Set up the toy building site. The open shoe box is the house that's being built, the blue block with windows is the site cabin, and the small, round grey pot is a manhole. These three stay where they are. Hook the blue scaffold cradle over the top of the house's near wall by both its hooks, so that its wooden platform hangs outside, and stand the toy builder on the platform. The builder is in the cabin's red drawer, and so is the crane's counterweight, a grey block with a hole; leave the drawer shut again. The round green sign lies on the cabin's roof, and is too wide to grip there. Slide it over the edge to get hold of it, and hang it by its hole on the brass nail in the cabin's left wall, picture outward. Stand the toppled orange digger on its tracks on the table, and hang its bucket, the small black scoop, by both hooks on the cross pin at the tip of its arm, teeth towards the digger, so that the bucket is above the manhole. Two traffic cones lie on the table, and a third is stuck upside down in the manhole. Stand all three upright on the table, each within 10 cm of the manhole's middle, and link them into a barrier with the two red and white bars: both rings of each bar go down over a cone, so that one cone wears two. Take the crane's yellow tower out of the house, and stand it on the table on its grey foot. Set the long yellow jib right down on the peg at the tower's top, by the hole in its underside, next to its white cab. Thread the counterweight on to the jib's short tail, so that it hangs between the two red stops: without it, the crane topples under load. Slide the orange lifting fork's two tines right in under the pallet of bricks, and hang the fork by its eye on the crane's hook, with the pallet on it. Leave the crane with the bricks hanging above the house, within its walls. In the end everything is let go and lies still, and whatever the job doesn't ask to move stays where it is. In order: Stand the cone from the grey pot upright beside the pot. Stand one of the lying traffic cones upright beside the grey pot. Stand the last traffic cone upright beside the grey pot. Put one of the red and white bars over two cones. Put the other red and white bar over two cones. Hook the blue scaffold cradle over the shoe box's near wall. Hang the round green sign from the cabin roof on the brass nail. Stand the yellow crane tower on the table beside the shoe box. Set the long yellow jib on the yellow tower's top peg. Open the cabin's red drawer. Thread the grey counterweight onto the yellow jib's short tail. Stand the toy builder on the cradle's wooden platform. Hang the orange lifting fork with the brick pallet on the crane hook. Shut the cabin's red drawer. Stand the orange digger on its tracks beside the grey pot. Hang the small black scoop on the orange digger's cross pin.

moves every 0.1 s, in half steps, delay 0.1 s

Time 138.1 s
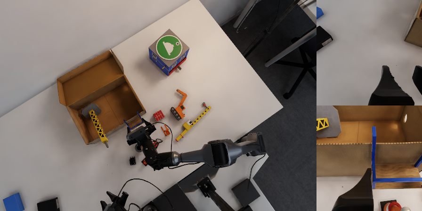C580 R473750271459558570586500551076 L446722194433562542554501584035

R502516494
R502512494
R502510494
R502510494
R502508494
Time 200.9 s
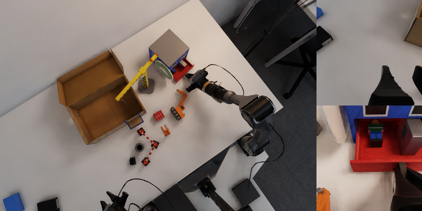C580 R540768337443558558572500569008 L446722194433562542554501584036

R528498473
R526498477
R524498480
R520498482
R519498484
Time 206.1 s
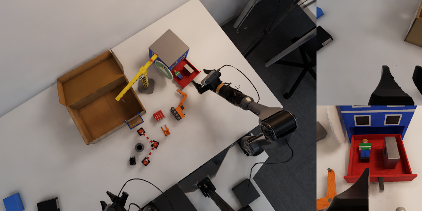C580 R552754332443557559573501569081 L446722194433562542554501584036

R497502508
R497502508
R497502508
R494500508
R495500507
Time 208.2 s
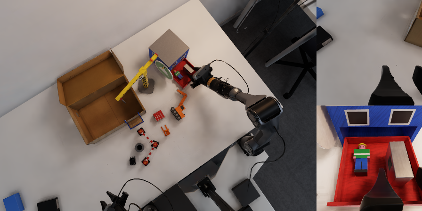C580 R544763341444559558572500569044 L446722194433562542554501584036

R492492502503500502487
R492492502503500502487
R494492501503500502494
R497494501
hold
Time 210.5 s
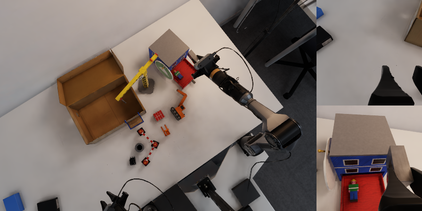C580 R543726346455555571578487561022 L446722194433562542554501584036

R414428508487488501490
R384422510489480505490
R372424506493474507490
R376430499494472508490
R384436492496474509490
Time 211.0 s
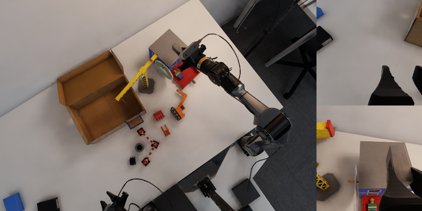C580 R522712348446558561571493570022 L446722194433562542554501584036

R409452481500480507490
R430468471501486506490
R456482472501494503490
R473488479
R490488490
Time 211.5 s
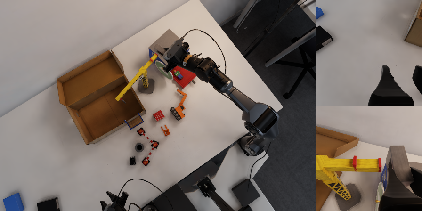C580 R505706343437557553562497578022 L446722194433562542554501584036

R498488499
R502486504
R502486504
R502486504
R502486504
R501488503
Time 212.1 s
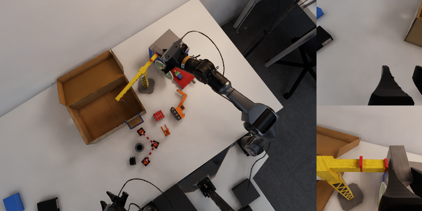C580 R504706342437557553563497578022 L446722194433562542554501584036

R502492501
R502496501
hold
hold
R502496497499502502490
R503494492497504501490
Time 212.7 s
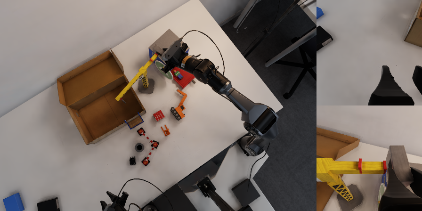C580 R504705343437556554563496578022 L446722194433562542554501584036

R501494491
R500492490
R496490488
R493488485
R490488483
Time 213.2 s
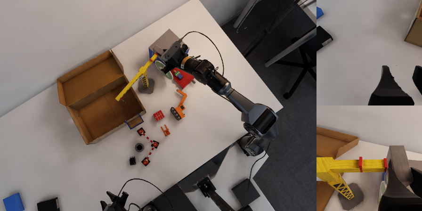C580 R505706342439558554565497576022 L446722194433562542554501584036

R488490482
R490490486
R492490487
R490490486
R492492487
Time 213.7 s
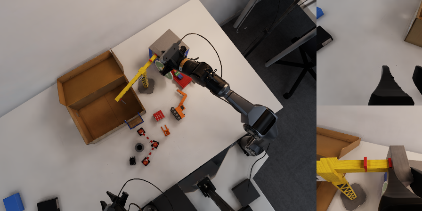C580 R503705340439558554565497576022 L446722194433562542554501584036

R494492491
R496492492
R497492493
R497492493
R497492493
R497494493
R498494496
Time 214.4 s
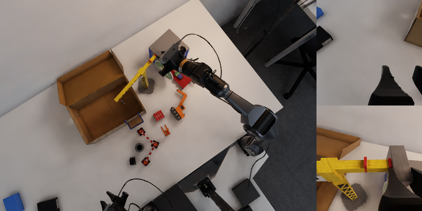C580 R503705340439557554565497576022 L446722194433562542554501584036

R498496499
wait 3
R503500502
R505500506
R509500508
R511500512
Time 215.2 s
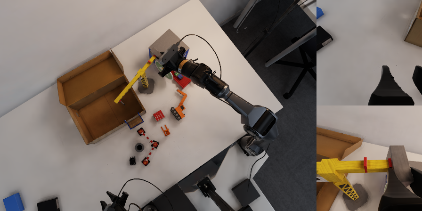C580 R502704339438557554564497576022 L446722194433562542554501584036

R513500514
R513500514
R513498514
R513498516
R513496516
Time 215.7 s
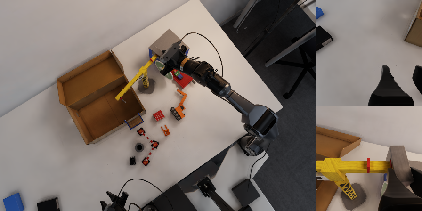C580 R504705340438558554564497577022 L446722194433562542554501584036

R511498515
R508498513
R508496510
R506496509
R504496508
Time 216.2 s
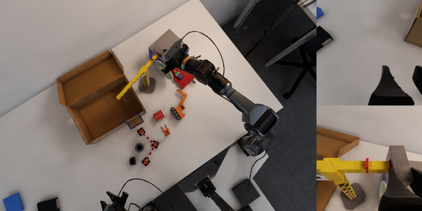C580 R505705341438558554564497577022 L446722194433562542554501584036

R504498508
R504498508
R504498508
R503498507
hold
hold
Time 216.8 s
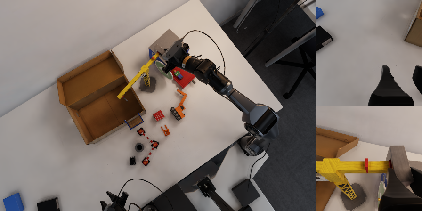C580 R506705342439558554564497576022 L446722194433562542554501584036

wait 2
R502498501
R505496503502502501490
R507498505
R508498506
R506500502
R504498498
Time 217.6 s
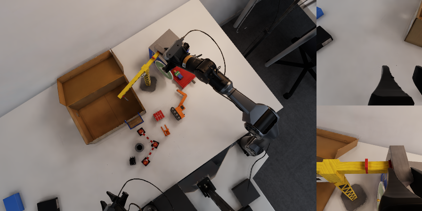C580 R506704343439557554565497576022 L446722194433562542554501584036

R497498493
R495498489
R491498484
R488498482
R488500482
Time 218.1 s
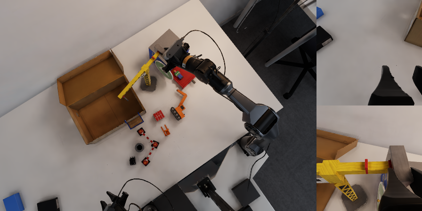C580 R506704343439557555565497576022 L446722194433562542554501584036

R490502483
R492502487
R495502489
R497502491
R497502491
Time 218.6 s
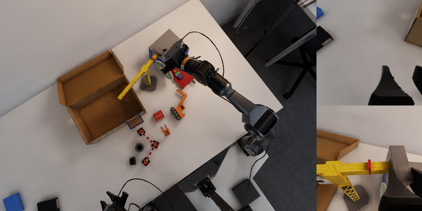C580 R504704342439556555565497576022 L446722194433562542554501584036

R497502491
R497502491
R497502493
R501504496
R501504498
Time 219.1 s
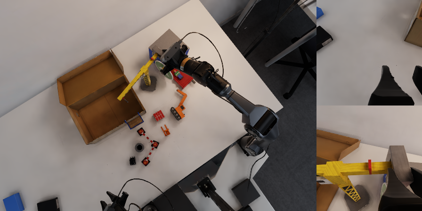C580 R504703341438556555565497576022 L446722194433562542554501584036

R501506498
R501504498
R501504498
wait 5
R498502499
R496502495
R491502492
R489504488
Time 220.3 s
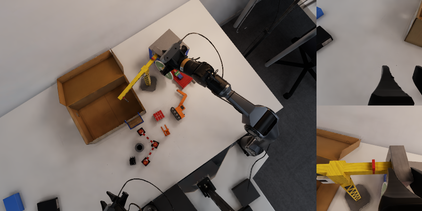C580 R504704340439557555565497576022 L446722194433562542554501584036

R493504493
R493504493
R491502492
R492502494
R493502495
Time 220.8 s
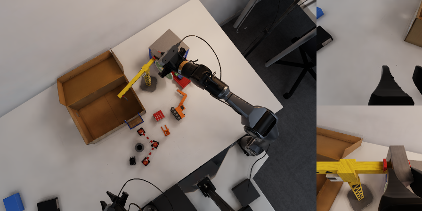C580 R502705338439557555565497576022 L446722194433562542554501584036

R493500495
R495502497
R496500499
hold
hold
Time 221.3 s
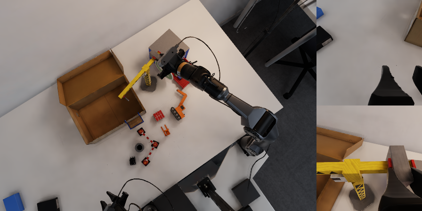C580 R501705337439557555565497576022 L446722194433562542554501584036

hold
R497502501499500502490
R497506501
R498508503497500505490
R499510504495500507490
R502512504494500505490
R504510505495500504490
R504506505
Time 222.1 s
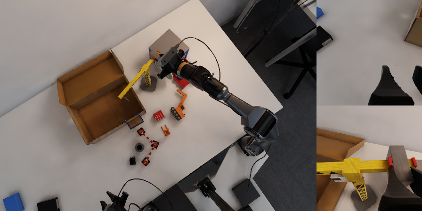C580 R501706337437556554565500576022 L446722194433562542554501584036

R504504505
R504504505
R502502504
R503502502499502502514
R503502502499500502514
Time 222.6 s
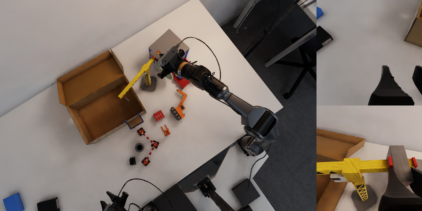C580 R501706337437556554565501576022 L446722194433562542554501584036

R503502502500500500512
R502506501
R502512501
R502512501
R502510501
R519496486
R534484472
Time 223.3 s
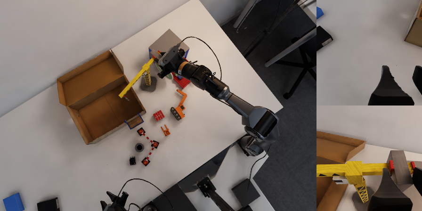C580 R501705337436555554565502576035 L446722194433562542554501584036

R543470462
R548460458498500499500
R534470472
R517488485
R506500495
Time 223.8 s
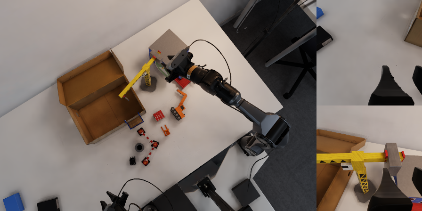C580 R508699331436555554565502576035 L446722194433562542554501584036

R503506495
R502504497
R502502497
hold
hold
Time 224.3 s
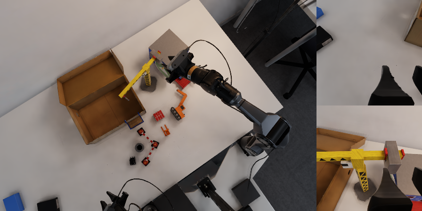C580 R509699331437556553565502576035 L446722194433562542554501584036

hold
hold
R515512493498502496506
R530526489495502494506
R559554478492504487510
R583578472488506482508
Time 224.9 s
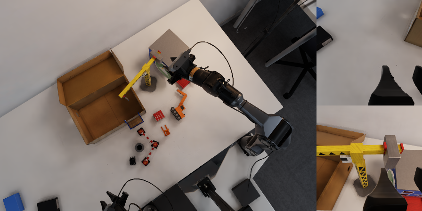C580 R512702329438559552566502575042 L446722194433562542554501584036

R594594470485506480515
R594600473486506481512
R580608487485506483517
R563616500485506483511
R538624522485504483512
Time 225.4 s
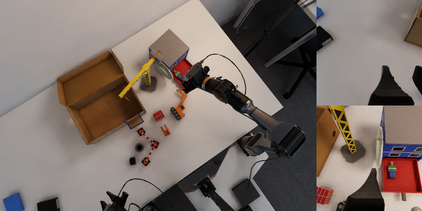C580 R531722323451573547569500572067 L446722194433562542554501584036

R520634538484504481508
R507642546481504482508
R503644546481504482500
R499614536485504487500
R496582531491504492500
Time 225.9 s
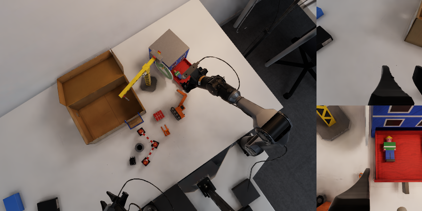C580 R537750328464586537571500570080 L446722194433562542554501584036

R493540524
R492514519
R493502514
R494498513
R495500511
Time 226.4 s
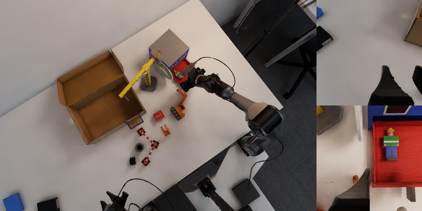C580 R537757329467588534572500569080 L446722194433562542554501584036

R495500511
R496500509
R498500506
hold
hold
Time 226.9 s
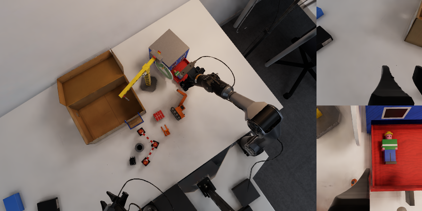C580 R536757331467587535572500569080 L446722194433562542554501584036

hold
R496508502500500500478
R494514505500500500478
R490522508500500500468
R486526510502500501478
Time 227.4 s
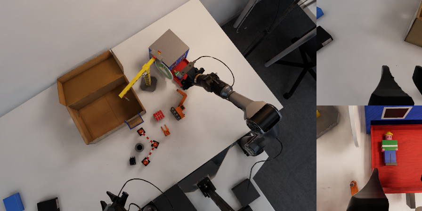C580 R536759332467587536572500569054 L446722194433562542554501584036

R483530510502500501484
R482530509502498501494
R484522506
R485518504
R486516503
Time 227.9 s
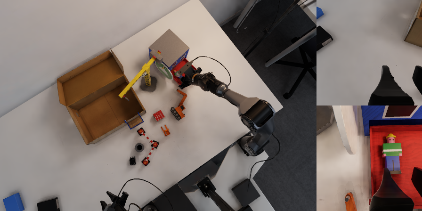C580 R534765334467587536573499568033 L446722194433562542554501584036

R486516503
R487516501
R488512499
R488512499
R487512501
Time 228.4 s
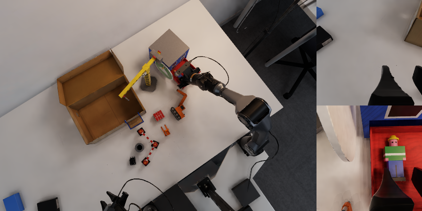C580 R533768336467587536573499568033 L446722194433562542554501584036

R488508499
R491504496
R493500495
R495500494
R495500494500498500493
R495500494500498500493
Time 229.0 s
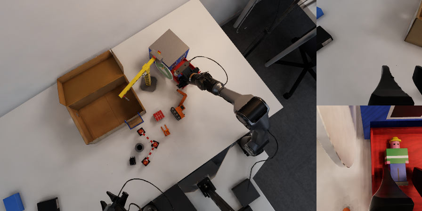C580 R532769336466587536573499569031 L446722194433562542554501584036

R496500495
R498500496
hold
hold
R500500500500500500474
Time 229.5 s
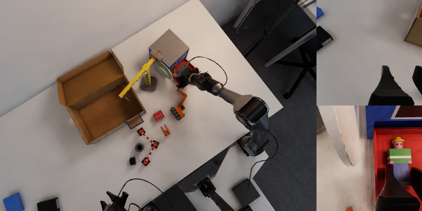C580 R531769336466587536572499569027 L446722194433562542554501584036

R500500500500500500474
R500500500500500500482
R500500500500500500482
R500500500500500500482
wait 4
R504492498
R505484496
R512464489
R518446481
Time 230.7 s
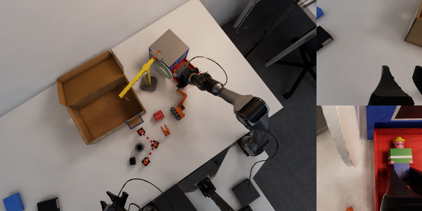C580 R531768336466587537572499569019 L446722194433562542554501584036

R527438451497494498490
R531436424495488497490
R524442388498474499490
R512444363500464500490
R497446350505452503490
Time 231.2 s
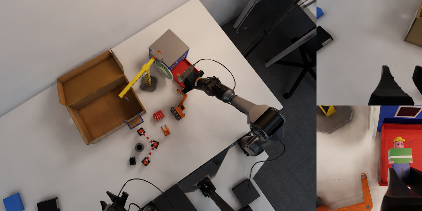C580 R535755324462586534566499575019 L446722194433562542554501584036

R488446348507446507490
R481450348510440510490
R477454348512436511490
R475466346512432511490
R473474345514430512490
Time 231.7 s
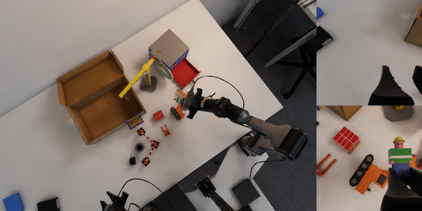C580 R530743293444580521531496595019 L446722194433562542554501584036

R475496344512430508490
R476512345509430504490
R484544358505434496490
R489568368501440488490
R501598386496450478490
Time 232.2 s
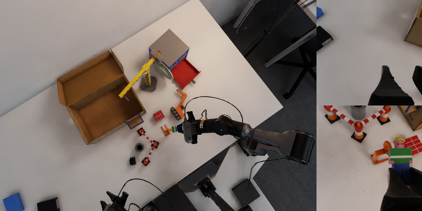C580 R525745262437577495481491598019 L446722194433562542554501584036

R512618401494458469490
R519606430495472472490
R520584450495482475490
R515550474496490485490
R511524488498496492490
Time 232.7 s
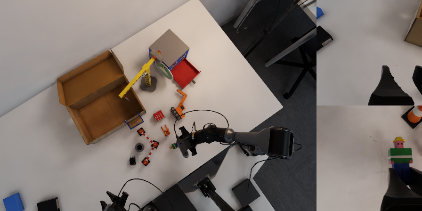C580 R527763246454586479457498590019 L446722194433562542554501584036

R506510495
R505506496
R505506496
R507506497
R505506496
R505504496
R504502498
R504502498
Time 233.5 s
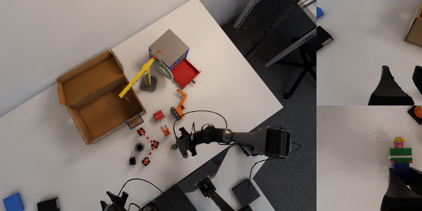C580 R527765245455587479457499590019 L446722194433562542554501584036

hold
hold
R502510501499502497490
R502518501501502496490
R502526501
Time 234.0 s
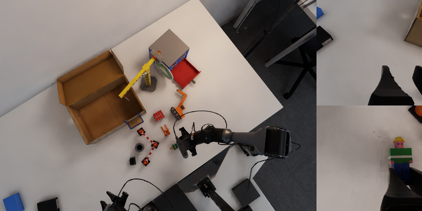C580 R527766245456587479457500590019 L446722194433562542554501584036

R500528500502502497490
R499522502
R498516503
R496508502
R496502502
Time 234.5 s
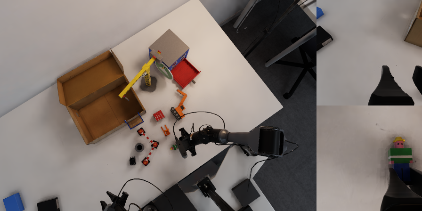C580 R528771245458589480457501590019 L446722194433562542554501584036

hold
hold
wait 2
R499502502500500500516
R499502502500500500516
R499500502500500500513
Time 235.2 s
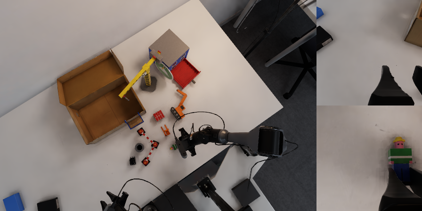C580 R528771245458589480457500590027 L446722194433562542554501584036

hold
hold
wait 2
R511476505
R522454510
R530436516
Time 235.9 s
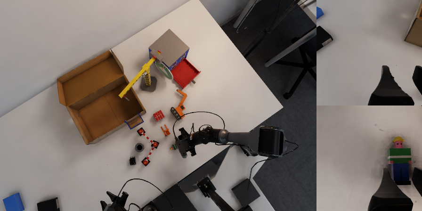C580 R528769245458588480457500591034 L446722194433562542554501584036

R537434513
R531456507
R520478502
R510492500
R507496500
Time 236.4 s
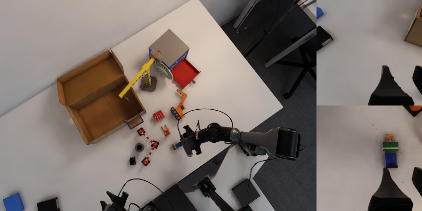C580 R532760247457588480457499590034 L446722194433562542554501584036

R504496501
R504496501
R503498499
hold
hold
